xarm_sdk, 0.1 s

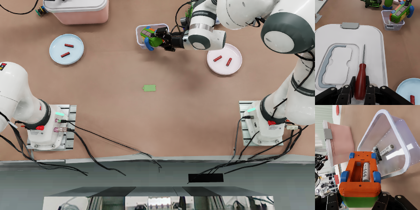R 377 -5 103, 33 83 -44, -26 -37 -89, 61. L 595 455 176, 5 -66 -75, -100 -7 0, 24. Camera -242 -14 1030, 28 0 -96, -2 -100 -1
right.set_servo_cartesian([377.3, -5.4, 103.1, -116.3, 5.3, -24.1])
right.set_gripper_position(582)
left.set_servo_cartesian([595.0, 454.7, 176.2, 179.8, -41.7, -85.7])
left.set_gripper_position(225)

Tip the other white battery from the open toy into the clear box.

right.set_servo_cartesian([385.8, 1.3, 113.5, -115.0, 13.6, -28.9])
right.set_gripper_position(202)
left.set_servo_cartesian([600.0, 452.0, 176.6, 180.2, -44.6, -86.5])
left.set_gripper_position(47)
